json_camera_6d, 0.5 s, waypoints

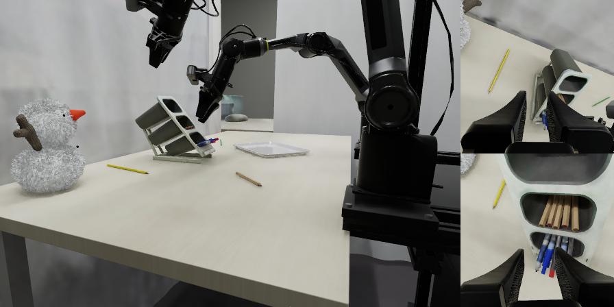R -85 -114 861, -42 90 -11, 8 16 98, 34. L -172 -226 685, -46 62 64, 23 -60 76, 24. Camera 181, 0 -98 -18
{"right": {"position": [-0.085, -0.114, 0.861], "rotation": [-0.905, -0.402, 0.140, 0.080, 0.162, 0.983], "gripper": 0.034}, "left": {"position": [-0.172, -0.226, 0.685], "rotation": [-0.859, -0.495, -0.129, 0.234, -0.605, 0.761], "gripper": 0.024}}

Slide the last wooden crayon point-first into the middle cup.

{"right": {"position": [-0.045, -0.087, 0.791], "rotation": [-0.748, -0.517, -0.415, -0.557, 0.151, 0.817], "gripper": 0.035}, "left": {"position": [-0.172, -0.226, 0.685], "rotation": [-0.859, -0.495, -0.129, 0.234, -0.605, 0.761], "gripper": 0.024}}
